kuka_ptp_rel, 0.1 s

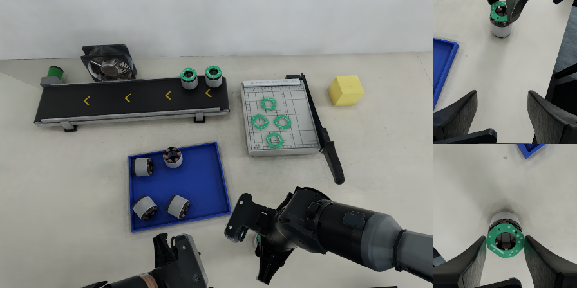R joints 51 93 -42 1 42 -12, 157 -102 24, 0 2 -100, 88 -47 0, 42. L joints -69 81 -19 1 -3 0, 101 40 41, 20 -54 -82, -93 -36 0, 57. Camera 89 9 589, 46 -2 -89, -4 -100 0

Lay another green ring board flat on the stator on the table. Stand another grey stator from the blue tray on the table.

R: PTP_REL {A1 -0.01, A2 0.05, A3 -0.03, A4 0.01, A5 0.00, A6 -0.01}
R: GRIP(35.6)
L: GRIP(57.6)
